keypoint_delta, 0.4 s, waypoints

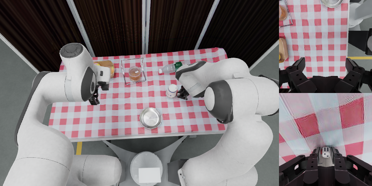R 257 1044 471, -34 94 7, -21 0 -98, 24. L -204 740 338, 1 100 1, 1 1 -100, 85. Camera 1066, -1 91 42, 100 1 0

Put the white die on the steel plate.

R500500500500499495501499504
